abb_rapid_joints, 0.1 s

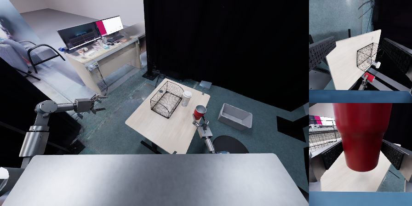R joints 104 -75 -106 -29 11 -46 12, 561 -385 89, 100 6 -4, 6 -100 -1, 74. L joints -94 -73 84 -106 -50 71 -55, 573 382 252, 60 -50 -62, 53 -33 78, 92. Torso joints 50. Base. Camera 53 -2 901, 62 1 -78, 0 -100 -1
T_ROB_R: MoveAbsJ [104.4,-74.7,-106.2,-28.8,10.9,-46.5,11.7], vmax, fine, tool0;
T_ROB_R: g_MoveTo 74.1;
T_ROB_L: MoveAbsJ [-94.4,-73.2,84.2,-105.7,-50.3,70.6,-54.7], vmax, fine, tool0;
T_ROB_L: g_MoveTo 92.2;
Set_torso [49.6];
Set_base [0.0,0.0,0.0];

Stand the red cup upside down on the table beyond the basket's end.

T_ROB_R: MoveAbsJ [101.6,-73.8,-105.6,-34.5,11.6,-43.7,11.0], vmax, fine, tool0;
T_ROB_R: g_MoveTo 33.6;
